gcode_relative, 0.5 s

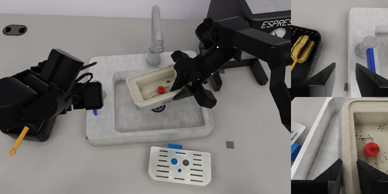R 377 -76 104, -29 62 -73, 92 38 -4, 21. L 318 203 174, 60 7 -80, 12 -99 0, 30. Camera -4 -6 710, 52 2 -85, 4 -100 0

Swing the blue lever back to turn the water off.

T1 G91 G1 X-10.0 Y-2.8 Z12.4 A-5.5 B-13.7 C0.8 S0.0
T2 G91 G1 X0.0 Y0.0 Z0.0 A0.0 B0.0 C0.0 S30.3
